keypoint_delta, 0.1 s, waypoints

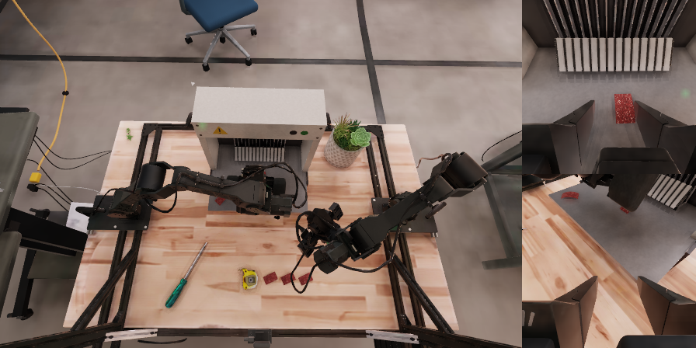R 139 808 205, -56 65 52, 68 0 74, 41. L -7 819 359, 5 64 76, 100 -1 -5, 42. Camera 932, 1 91 41, 100 -1 0

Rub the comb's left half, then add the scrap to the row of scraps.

R473498521518500533543500518 L434493478516499491527499504
